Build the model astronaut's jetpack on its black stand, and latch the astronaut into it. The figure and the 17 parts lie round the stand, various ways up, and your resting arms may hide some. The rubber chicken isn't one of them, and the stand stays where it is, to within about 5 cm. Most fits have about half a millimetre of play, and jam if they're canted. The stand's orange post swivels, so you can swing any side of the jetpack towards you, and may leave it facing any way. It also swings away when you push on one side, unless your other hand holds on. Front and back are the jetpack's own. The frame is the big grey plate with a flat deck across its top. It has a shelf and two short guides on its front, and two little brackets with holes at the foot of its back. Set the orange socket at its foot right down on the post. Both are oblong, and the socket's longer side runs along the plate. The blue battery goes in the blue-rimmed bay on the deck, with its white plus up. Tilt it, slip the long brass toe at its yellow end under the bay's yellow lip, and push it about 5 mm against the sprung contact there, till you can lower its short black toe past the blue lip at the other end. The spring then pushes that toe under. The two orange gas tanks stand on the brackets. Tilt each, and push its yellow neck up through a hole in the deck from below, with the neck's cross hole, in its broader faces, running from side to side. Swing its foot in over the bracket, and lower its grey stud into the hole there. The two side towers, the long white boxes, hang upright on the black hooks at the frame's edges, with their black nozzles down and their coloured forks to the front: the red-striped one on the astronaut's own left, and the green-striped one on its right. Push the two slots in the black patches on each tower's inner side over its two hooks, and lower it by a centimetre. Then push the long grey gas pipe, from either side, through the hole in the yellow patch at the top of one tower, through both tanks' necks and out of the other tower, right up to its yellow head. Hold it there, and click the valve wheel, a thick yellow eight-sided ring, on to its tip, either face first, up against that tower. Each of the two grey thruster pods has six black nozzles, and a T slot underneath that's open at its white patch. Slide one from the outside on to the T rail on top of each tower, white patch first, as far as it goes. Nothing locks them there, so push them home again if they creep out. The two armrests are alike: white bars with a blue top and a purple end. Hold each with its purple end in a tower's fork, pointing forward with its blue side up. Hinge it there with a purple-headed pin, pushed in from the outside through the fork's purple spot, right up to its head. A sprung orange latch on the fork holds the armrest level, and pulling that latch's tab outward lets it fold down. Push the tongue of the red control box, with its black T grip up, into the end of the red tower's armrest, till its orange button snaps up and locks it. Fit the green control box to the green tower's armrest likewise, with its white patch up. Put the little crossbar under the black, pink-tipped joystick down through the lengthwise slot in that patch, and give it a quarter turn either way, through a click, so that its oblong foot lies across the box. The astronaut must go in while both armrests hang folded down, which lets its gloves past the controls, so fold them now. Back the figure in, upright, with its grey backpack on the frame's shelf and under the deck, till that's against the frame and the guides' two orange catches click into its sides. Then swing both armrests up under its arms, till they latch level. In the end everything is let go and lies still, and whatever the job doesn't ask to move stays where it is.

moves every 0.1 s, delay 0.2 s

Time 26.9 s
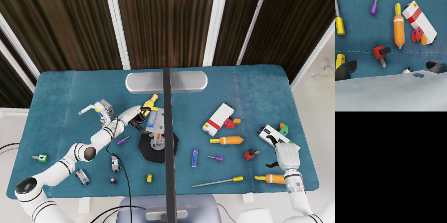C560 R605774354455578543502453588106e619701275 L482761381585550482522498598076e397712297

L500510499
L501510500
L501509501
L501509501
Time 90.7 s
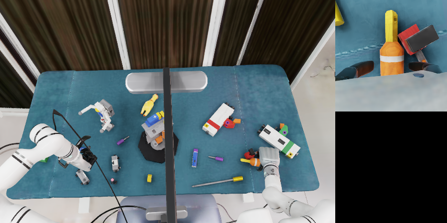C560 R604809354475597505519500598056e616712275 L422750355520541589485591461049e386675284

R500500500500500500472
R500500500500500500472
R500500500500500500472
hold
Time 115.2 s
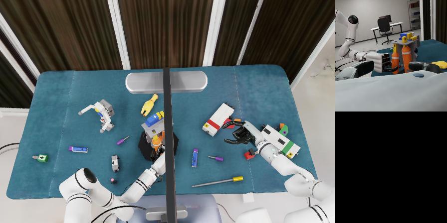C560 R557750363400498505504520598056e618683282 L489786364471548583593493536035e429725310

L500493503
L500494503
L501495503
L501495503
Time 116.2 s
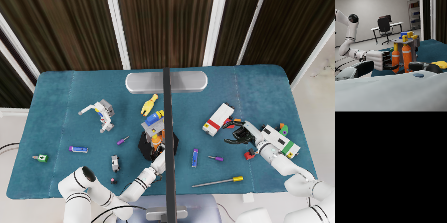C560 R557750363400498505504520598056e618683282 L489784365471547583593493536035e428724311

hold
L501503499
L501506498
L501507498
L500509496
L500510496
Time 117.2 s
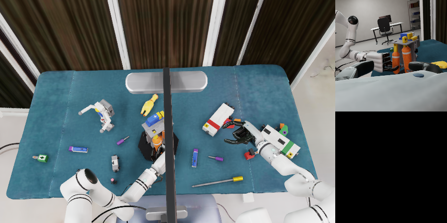C560 R557750363400498505504520598056e618683282 L490786365471546584593492536035e429726310

L498504499
L499505499
L499505499
L499505498
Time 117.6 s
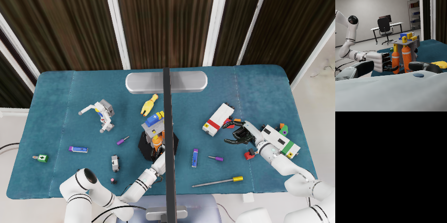C560 R557750363400498505504520598056e618683282 L489786364471546584593493536035e429725310

L499505498
L500503498
L500503498
L500502499
hold
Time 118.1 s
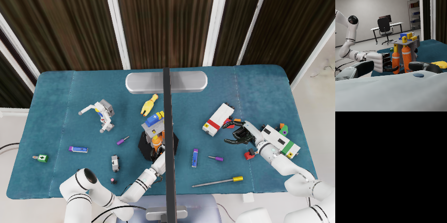C560 R557750363400498505504520598056e618683282 L489786364471547583593493536035e429725310

hold
hold
L500499501500500499490
L500497502501501499490
L500494502
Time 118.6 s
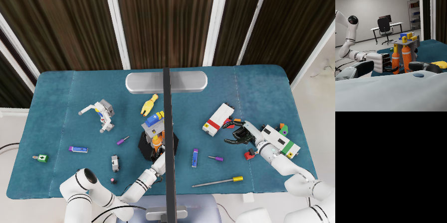C560 R557750363400498505504520598056e618683282 L489787364471547583593493536035e429725310

L498493503
L499492503
L499491503502500500490
L500492503
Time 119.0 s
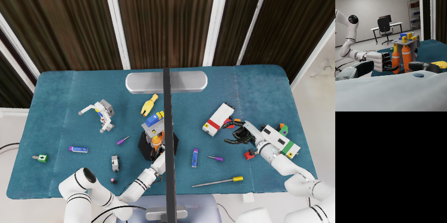C560 R557750363400498505504520598056e618683282 L489786364472547584593493535035e428725310

L500494503
L501495502
L501495502
L501495502
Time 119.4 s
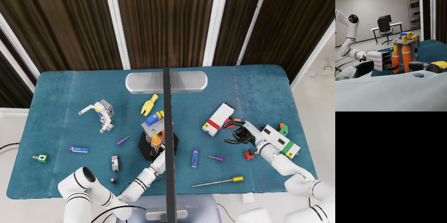C560 R557750363400498505504520598056e618683282 L489785365472547584593493535035e428724311

L501495502
L501496502
L500498501
hold
hold
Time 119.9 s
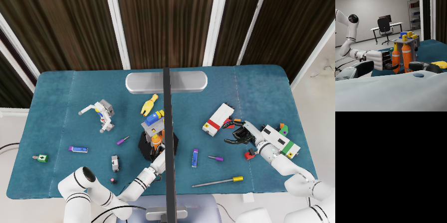C560 R557750363400498505504520598056e618683282 L489784365472546584593493535035e428724311

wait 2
L500503499
L501506498
L501508497
L501510496
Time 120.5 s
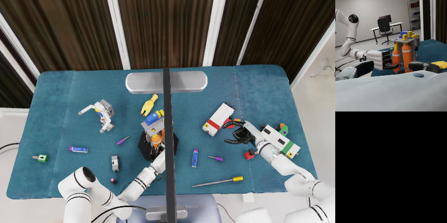C560 R557750363400498505504520598056e618683282 L489784365472545585593492535035e428724311

L501507497
L501505497
L501503498
L500503498
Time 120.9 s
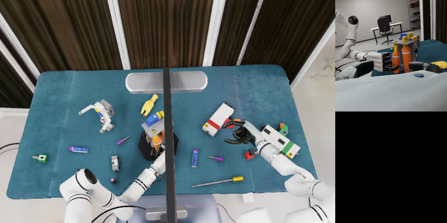C560 R557750363400498505504520598056e618683282 L489785365472545585593492535035e429726310

L500503498
L500503498
L500503498
L500502498
L500502499
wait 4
L500500500
L501501500500501499490
L501498501
L500494501
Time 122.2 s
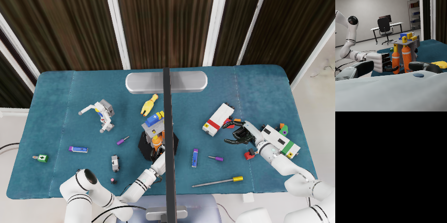C560 R557750363400498505504520598056e618683282 L489786364472546585593492535035e429726310

L499492502
L499491504
L500493504
L501494503
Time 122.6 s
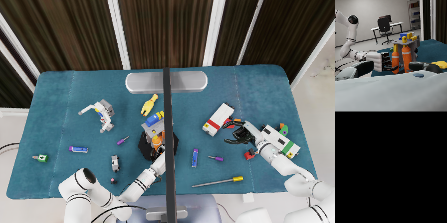C560 R557750363400498505504520598056e618683282 L489785364473546584594492534035e428725310

L501495502
L501495503
L501495503
L501495503
L500496502
L500496502
L500496502
L500497502
L500497502
L500497502
L500497501
L500497501
L500497501
L500498501
L500498501
L500498501
L500498501
L500498501
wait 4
L500503500
L501506499
L501507497
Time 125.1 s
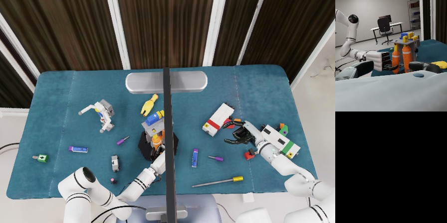C560 R557750363400498505504520598056e618683282 L489785365473546584594492534035e428724310

L501510495
L501512494
L502514493497501501490
L501511493496501501490
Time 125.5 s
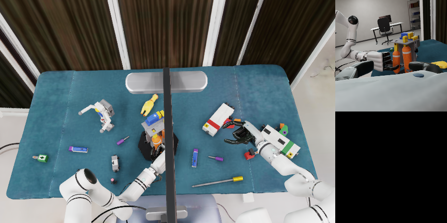C560 R557750363400498505504520598056e618683282 L489785366473544585593490534035e429726310

L501509494496501501490
L500510494496501501490
L500510495497500502490e496502497
L500510495497500502490
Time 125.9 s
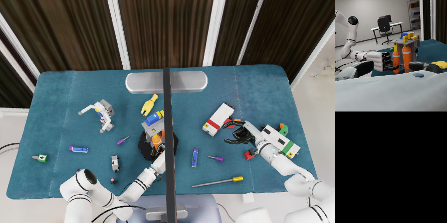C560 R557750363400498505504520598056e618683282 L489785365473545585593490534035e429726309

L501510494496501501490
L501510494496501501490
L501510495497501501490
L501509495497501501490
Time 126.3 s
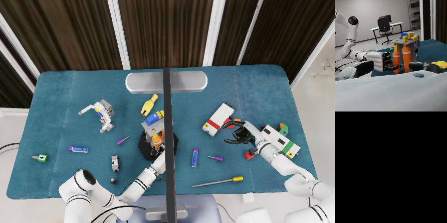C560 R557750363400498505504520598056e618683282 L489785365473545585593491535035e428726309

L501509495497501501490
L500508495497501501490
L499506497
L499504498
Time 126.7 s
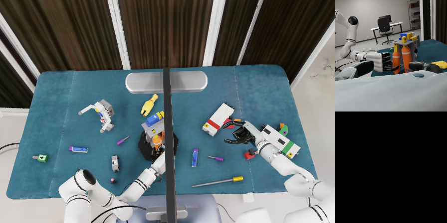C560 R557750363400498505504520598056e618683282 L490786365473545585594491534035e428726309

L499502500
hold
hold
hold
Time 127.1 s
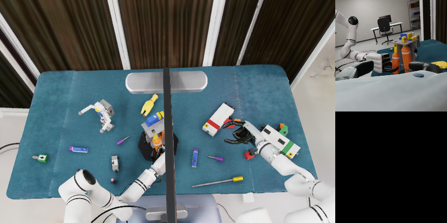C560 R557750363400498505504520598056e618684282 L490787364473546585594492534035e428726309

hold
R486495497504498501496 L502502490500505502490
R472490494507495501500 L504505480499510504490
R469488493507495503500 L505504479499511505490
R471488494507496502491 L504492482502511505490
R469487493507496502492 L504481481504512504490
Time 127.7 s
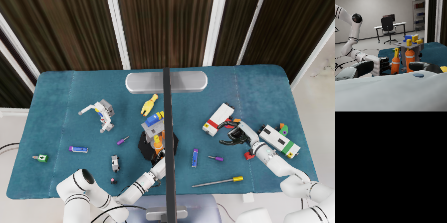C560 R550748361400498500499514599056e619686281 L490788359479547586596496526035e426725310

R471486494507496503500 L503479483504511503490e485483505
R472488493507496502494 L502477486505511503490e484482504
R469487493508496502493 L501475487505511502490
R470487494507496503500 L501477489505510502490
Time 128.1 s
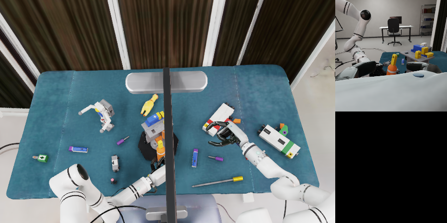C560 R538743358400497493493503600047e619691280 L492782352490542590599501510035e423718312

R471488494506495503500 L502476491507510502490
R468488493507495502500 L502474492508511502490
R469488493508495502500 L502476493508510502490
R468489493507495503500 L502475495509509502490e492481502
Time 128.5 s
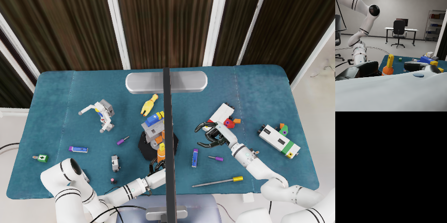C560 R526739355401496486486492599041e618698281 L493773347503535594600504496035e419711314

R467491493507495502500 L502475496509510502490e491480502
R469491493506495503500 L501476498508509501490
R477495495504496502500 L501478503509508501490
R484497497503498501500 L503480505509507501490
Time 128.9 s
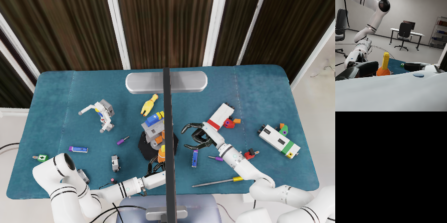C560 R514735352402495479480482596041e616706284 L494763345515524596598509483035e417703315

R488498497502498501500 L502482506509506501490
R490498498e496503508 L502485505507505501490
R494499499 L501490506506504501490
R498500499 L502494507505503501490
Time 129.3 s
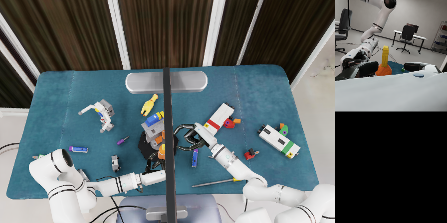C560 R508734350403495475477477595041e614710286 L494756346523514596596513475035e417697316

L502496507504502501490
L502496507504502500490e498498499
L502496507504503500490e497499499
L501496508504502501490
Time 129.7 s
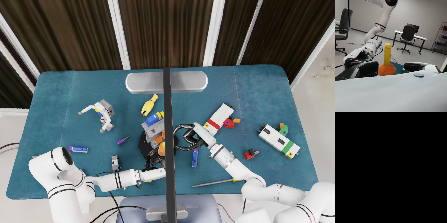C560 R507734350403495475477477595041e613710287 L494754349526509596595516473035e417695317

L500496505503501501490
L501497501
L502498500
L502498500
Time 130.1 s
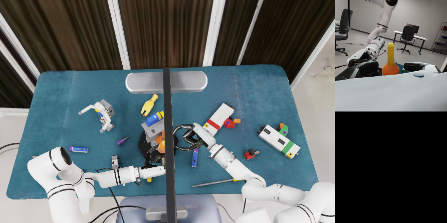C560 R507734350403494475477477595041e613710287 L494754351528506596594518472035e417694317

L502498500
L502498500
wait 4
R492499498500502501500
R485499496500504501500
R488498497498504502500
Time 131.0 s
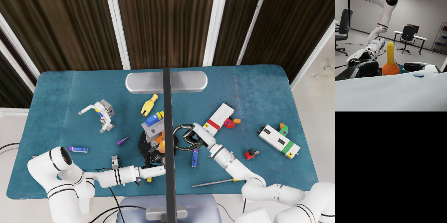C560 R506734349403495475477477594041e613711287 L495753351528505596594518471035e417694317

R491498499498502502500
R492498500
R492498499
R495499499
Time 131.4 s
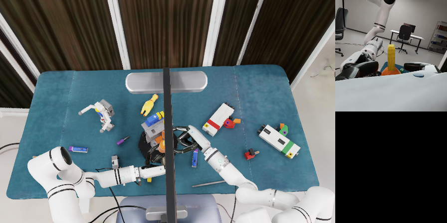C560 R501734348402494479481477595041e611717286 L495753351528505596594518471035e417694317

R495499500
R494500499
R493499498
R493500499
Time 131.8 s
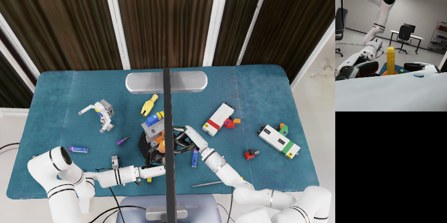C560 R499734347402494479481477595041e610719287 L495753351528505596594518471035e417694317

R495499500
R498500500500500501463
R500500500500500500463
R501501500500500500493
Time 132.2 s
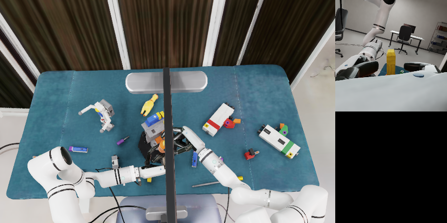C560 R497733347403493479481477595026e609720288 L495753351528505596594518471035e417694317

hold
R501501501500501499495
R500501501500501499495
hold
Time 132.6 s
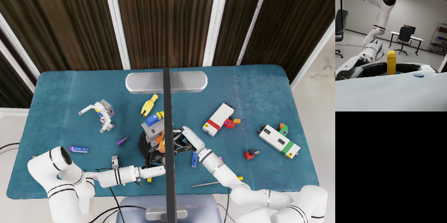C560 R497733347403493479481477595011e609720288 L495753351528505596594518471036e417694317

hold
hold
hold
L500500500500500499527
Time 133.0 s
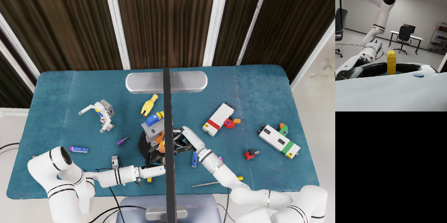C560 R497733347402494479481477595011e609720287 L494753351528505596594518471036e417694317

L500500500500500499527
L500500499500500500520
L499502500499500501506
L499502501
hold
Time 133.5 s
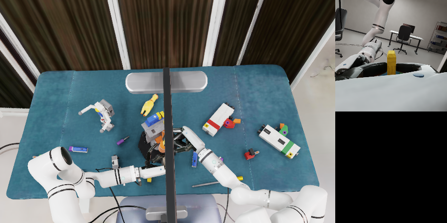C560 R497734347402494479481477596011e609720287 L495753351529505596594517471048e417694317

hold
R500500499501493499495 L500501500500503501500
R500500499502486497495 L500501500500506501500
R501502501504483494495 L500499501500507501500
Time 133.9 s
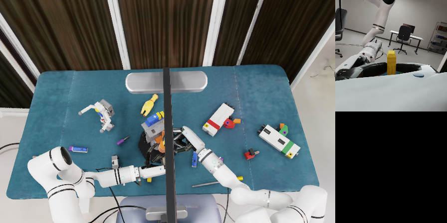C560 R497733347403492477480478595011e609719289 L495753351529506595594517470048e417694317

R500501500505483493495 L500498501500507502500
R500503499506483493495 L500498500500507502500
R499502499505483494495 L499499500500507502500
R499501499505482494495 L499499501500508502500
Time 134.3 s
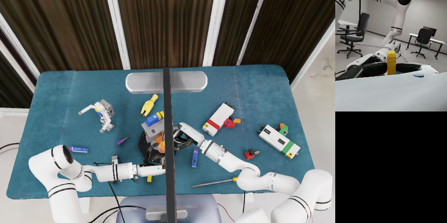C560 R497733347410496456458478588011e609706298 L495753351538508592590519461049e419692318

R499500499505482495495 L500499501500508502500
R499500499505483495495 L500499501501507501500
R499500498504483495495 L500499500500507501500
R499500498504482496495 L501500499500508502500
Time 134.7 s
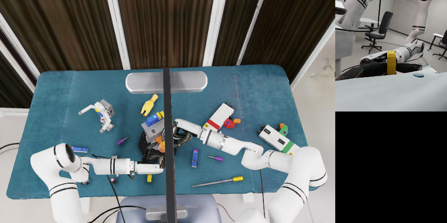C560 R497734347423504436437478575011e601695311 L494753352547509588585520452049e420691318

R499501499503482496495 L501500499500508502500
R498501497503482496495 L501500499500508502500
R498500497503482496495 L501500498499508501500
R498500497502489498495 L501500499500505501500
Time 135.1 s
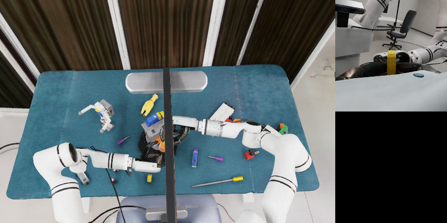C560 R498734347441510420420479557011e590692320 L494753352555511583580522444049e422691319

R497500498502496500495 L501501498
L501501498
hold
hold
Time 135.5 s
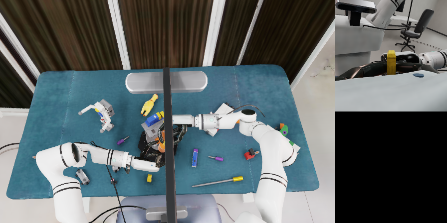C560 R497734346452513414413480546011e583694324 L494753352559512580576523440049e424691319

hold
L501500499497502501500
L502499499495503503500
L502498500497502502460
L500498500500501501460
L500499499500500500470
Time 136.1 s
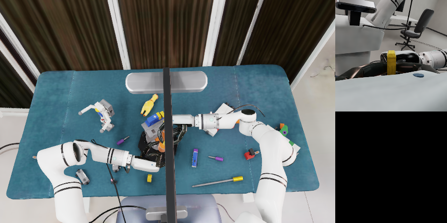C560 R497734346452513413413480545012e582694324 L495753351561517577574521437042e424691320

L500499499500500500470
L501499499500501500470
hold
hold
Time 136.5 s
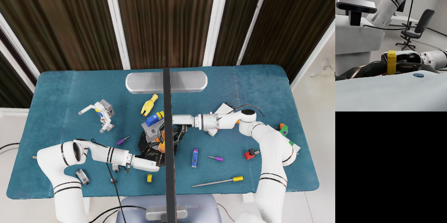C560 R497734346452513413413480545012e582694324 L495753351561518577574522437036e425690320

hold
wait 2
R500500500500500500533
R500500500500500500533
R500500500500500500520
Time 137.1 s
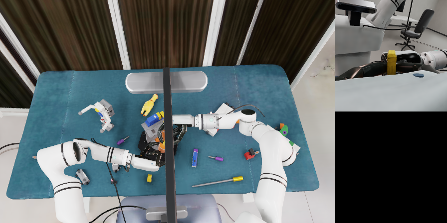C560 R497734346452513413413480545013e582694324 L495753352561518577574522437036e425690320

R501500498499499500506 L499500503
R501500498 L499500503
R500501498 L499500502
R500501498
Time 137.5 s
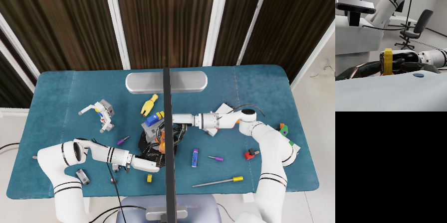C560 R497733347451513414413480546031e582694324 L495753351562518576573522436036e425690320

R503493505
R507485512501500500500
R508481515 L499509492497493496490
R509480514 L499517484494487493490
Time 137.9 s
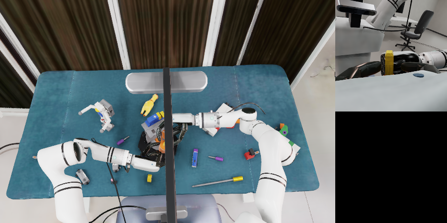C560 R498732348452513413413480545032e582693324 L495753351562517577574522436036e424690320

R517481516503504500500 L499523481491487494490
R524484518505509499500 L500520486492488495490
R527486519505511498500 L500517489493490495490
R529497514502512496500 L501517490493490496490
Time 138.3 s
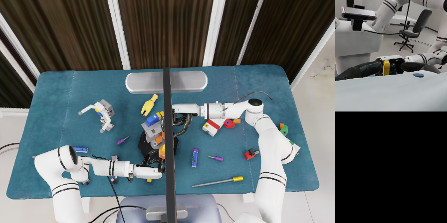C560 R503725354449516415415479548032e582690324 L495759346550518585584512447036e421696318

R533507509500512495500 L501518493494490497490
R536513508498513495500 L501519493493490497490
R535516506497512495500 L501518495493489497490e490522490
R534518504496511494500 L501518497494489498490e490522489
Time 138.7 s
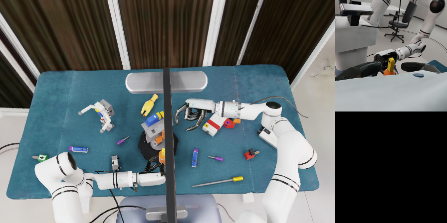C560 R514724359437521425422481560032e592683318 L495765344539522590591504460036e418704316

R533519503496511493500 L501518499494489498490
R521512502498507496500 L501512499496494499490
R521513501498507496500 L501511501496494499490
R526516501497509495500 L500513505496491499490
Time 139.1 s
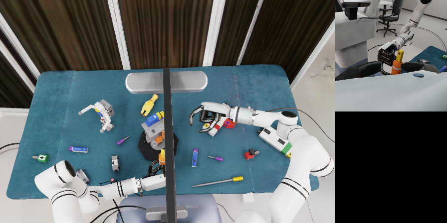C560 R527731361429524434430490571032e599680312 L495772343526528592596498474036e415712312

R533521502496511493500 L501517505495489499490
R521513502497507496500 L502511501496493499490
R520512501497507495500 L501509504496493499490
R526515501497508494500 L500511509496491499490
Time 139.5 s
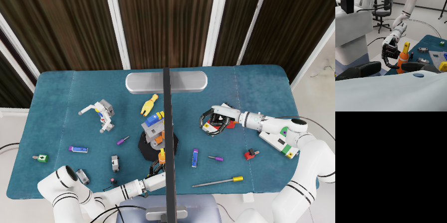C560 R536738362424527441438498578032e603677308 L495777345515533593599496486036e416718309

R534521502497510492500 L499514510496489499490
R521513501498506495500 L500509505498493499490e498512491
R521511502498506496500 L500507507497493499490e498510492
R527514503498508494500 L498508513497491500490
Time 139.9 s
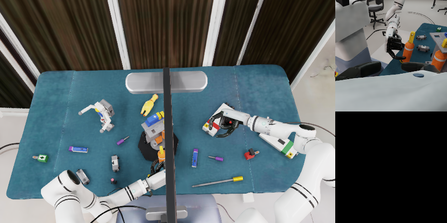C560 R546744362421532448446505584032e605676304 L494782349503537593600495499036e416722307

R533518503497510493500 L498509514496490500490
R522511502498506495500 L500506508497493499490
R509504501499503498500e498497501 L499504511497492499490
R502500501 L497505515497491499490
